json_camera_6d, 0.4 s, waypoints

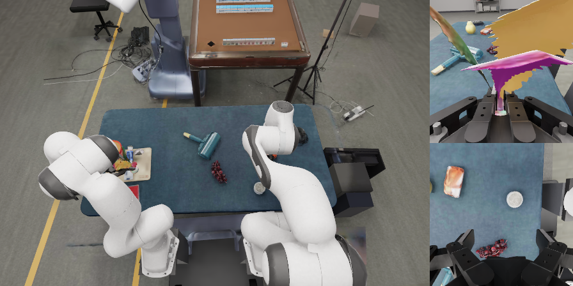R 227 55 1042, 0 54 84, -2 84 -54, 85. L -424 122 1170, 91 15 39, 6 88 -48, 8. Camera 1238, -2 -50 -86
{"right": {"position": [0.227, 0.055, 1.042], "rotation": [1.000, 0.015, -0.015, -0.021, 0.840, -0.542], "gripper": 0.085}, "left": {"position": [-0.424, 0.122, 1.170], "rotation": [0.411, -0.460, -0.787, 0.063, 0.876, -0.479], "gripper": 0.008}}

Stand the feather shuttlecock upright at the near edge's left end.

{"right": {"position": [0.227, 0.055, 1.042], "rotation": [1.000, 0.015, -0.015, -0.021, 0.840, -0.542], "gripper": 0.085}, "left": {"position": [-0.548, 0.208, 1.168], "rotation": [0.357, -0.264, -0.896, -0.500, 0.756, -0.422], "gripper": 0.009}}
